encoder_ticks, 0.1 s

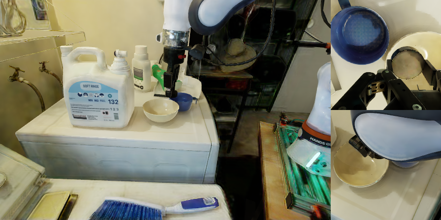R joints 9 4 8 -116 -1 124 8, 556 163 105, 3 1 -100, -15 99 0, 49. Camera 327 712 354, 36 -80 -49, -90 -43 4
2146,2096,2137,724,2035,3464,2135,49

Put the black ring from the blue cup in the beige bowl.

2168,2177,2149,810,2021,3435,2175,20
